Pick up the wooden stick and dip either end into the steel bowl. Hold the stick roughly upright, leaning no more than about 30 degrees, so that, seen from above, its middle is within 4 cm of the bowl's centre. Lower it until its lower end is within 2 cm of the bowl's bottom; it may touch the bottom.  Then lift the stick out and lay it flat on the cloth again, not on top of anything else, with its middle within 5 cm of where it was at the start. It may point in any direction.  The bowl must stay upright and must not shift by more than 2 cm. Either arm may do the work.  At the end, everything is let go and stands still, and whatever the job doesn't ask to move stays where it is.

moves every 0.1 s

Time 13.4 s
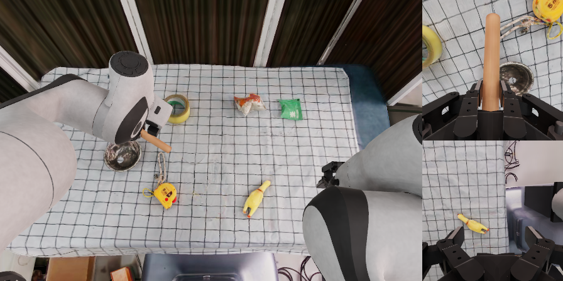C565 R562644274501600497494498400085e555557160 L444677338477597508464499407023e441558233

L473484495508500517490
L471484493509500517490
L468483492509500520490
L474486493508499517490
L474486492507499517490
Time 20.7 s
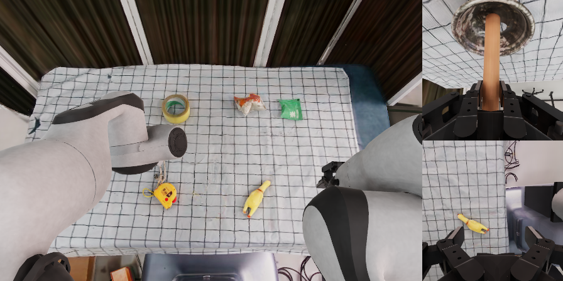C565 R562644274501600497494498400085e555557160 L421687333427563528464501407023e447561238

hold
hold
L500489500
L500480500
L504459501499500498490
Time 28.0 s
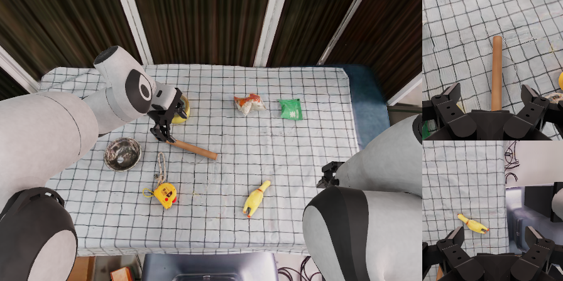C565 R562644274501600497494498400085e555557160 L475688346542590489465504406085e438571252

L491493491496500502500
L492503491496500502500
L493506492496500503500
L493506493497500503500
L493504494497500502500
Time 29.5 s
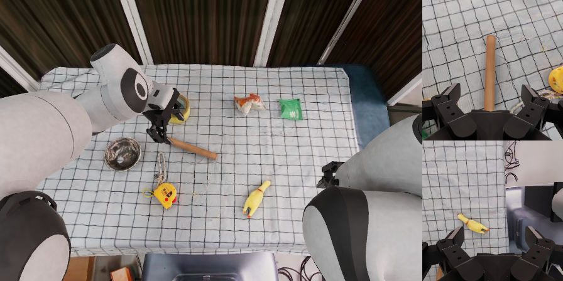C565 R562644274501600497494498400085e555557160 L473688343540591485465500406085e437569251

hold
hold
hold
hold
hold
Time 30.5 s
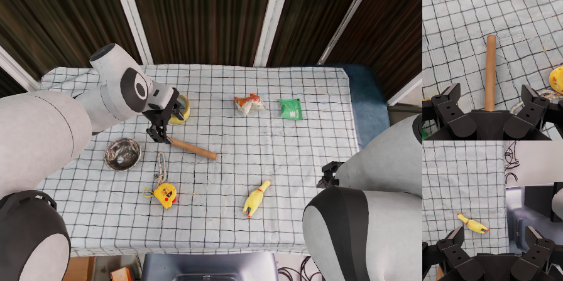C565 R562644274501600497494498400085e555557160 L473688343540590486465500406085e437569251

done
